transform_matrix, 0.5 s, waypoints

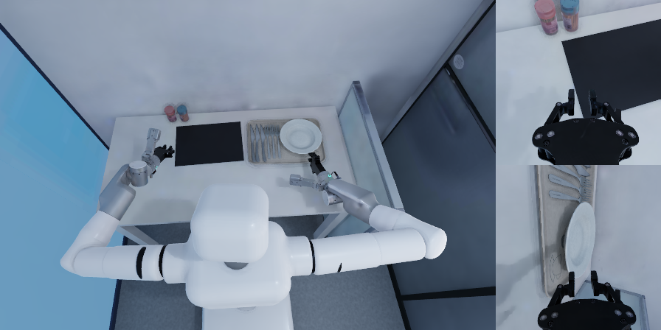R 475 -324 103, 89 16 -43, 42 7 91, 25. L 533 323 130, 80 -17 -58, -20 -98 0, 20. Camera -121 -30 1165, 47 -1 -88, -3 -100 -1
right matrix: -0.176 0.418 0.891 0.475 0.984 0.074 0.160 -0.324 0.001 0.905 -0.425 0.103; gripper: 0.025
left matrix: 0.565 -0.204 0.800 0.533 -0.119 -0.979 -0.165 0.323 0.816 -0.001 -0.577 0.130; gripper: 0.020

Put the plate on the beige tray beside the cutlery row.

done
